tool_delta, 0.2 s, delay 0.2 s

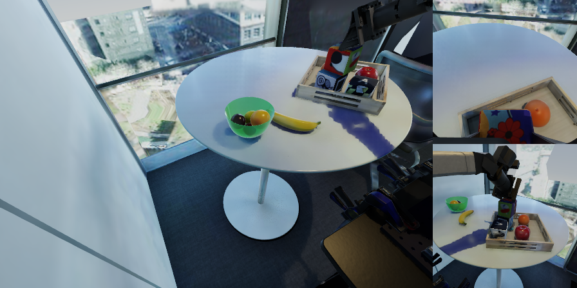R 422 270 686, -47 54 70, 83 0 56, 67. Camera 447, -6 71 70, 100 8 0

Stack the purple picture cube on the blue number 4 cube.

R506498500501502499494
